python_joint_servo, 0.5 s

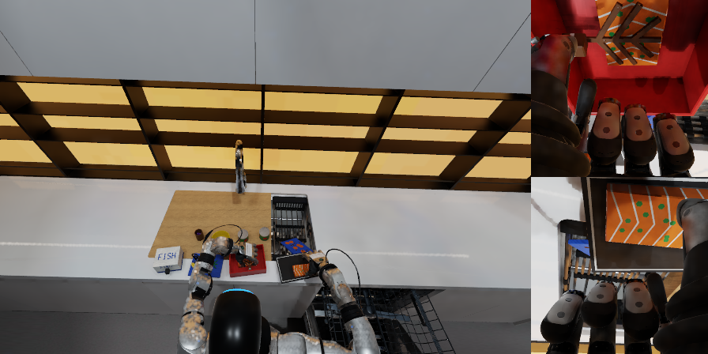R joints 7 -90 -4 -15 4 -3 28, 282 -232 100, -2 30 -96, -99 -13 -2, 50, tips -10 -64 143, -9 -129 145, 3 -82 91, 19 -84 92, 32 -91 85. L joints -67 22 -24 57 31 -78 -55, 305 7 53, -29 -4 -96, 21 -98 -3, 31, tips -3 80 139, -3 125 140, 6 89 85, 19 95 84, 32 100 78. Camera -66 -42 963, 71 -1 -71, 1 -100 3
right.servo_j([0.116, -1.574, -0.068, -0.254, 0.072, -0.049, 0.483])
right.gripper.move(0.050)
right.move_thumb(-0.010, -0.064, 0.143)
right.move_index(-0.009, -0.129, 0.145)
right.move_middle(0.003, -0.082, 0.091)
right.move_ring(0.019, -0.084, 0.092)
right.move_little(0.032, -0.091, 0.085)
left.servo_j([-1.173, 0.391, -0.425, 1.001, 0.550, -1.361, -0.957])
left.gripper.move(0.031)
left.move_thumb(-0.003, 0.080, 0.139)
left.move_index(-0.003, 0.125, 0.140)
left.move_middle(0.006, 0.089, 0.085)
left.move_ring(0.019, 0.095, 0.084)
left.move_little(0.032, 0.100, 0.078)

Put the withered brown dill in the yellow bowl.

right.servo_j([0.128, -1.582, -0.085, -0.246, 0.067, -0.046, 0.481])
right.gripper.move(0.054)
right.move_index(-0.009, -0.128, 0.145)
left.servo_j([-1.173, 0.384, -0.409, 1.027, 0.647, -1.382, -0.874])
left.gripper.move(0.028)
left.move_index(-0.003, 0.126, 0.140)
